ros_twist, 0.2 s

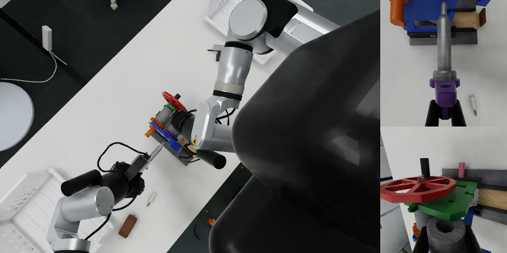R 297 -4 187, 50 1 -86, -86 -2 -50, 44. L 302 218 160, 0 -40 -92, -100 0 0, 16. Camera 170 86 932, 13 -14 -98, -75 -66 0

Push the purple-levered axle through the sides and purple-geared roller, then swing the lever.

right_twist: {linear: {x: 0.009, y: -0.001, z: -0.034}, angular: {x: 0.00, y: 0.00, z: 0.00}}
right_gripper: {position: 0.000}
left_twist: {linear: {x: 0.000, y: 0.000, z: 0.000}, angular: {x: 0.00, y: 0.00, z: 0.00}}
left_gripper: {position: 0.000}
